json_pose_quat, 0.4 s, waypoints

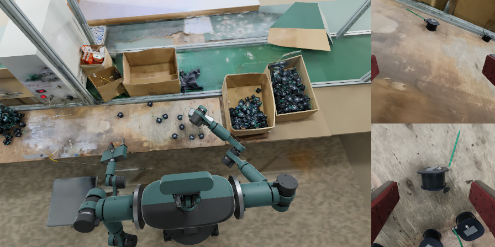R 488 -124 70, 17 -1 -99, -51 -86 -7, 58. L 400 413 77, 93 -1 -37, 12 -94 31, 86. Camera -18 -1 1257, 39 -2 -92, -9 -100 -1
{"right": {"position": [0.488, -0.124, 0.070], "rotation": [0.016, -0.960, 0.268, -0.083], "gripper": 0.058}, "left": {"position": [0.400, 0.413, 0.077], "rotation": [0.097, 0.816, 0.138, 0.552], "gripper": 0.086}}

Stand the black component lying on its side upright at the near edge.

{"right": {"position": [0.501, -0.126, 0.027], "rotation": [0.018, -0.965, 0.247, -0.086]}, "left": {"position": [0.400, 0.415, 0.079], "rotation": [0.097, 0.816, 0.138, 0.553]}}
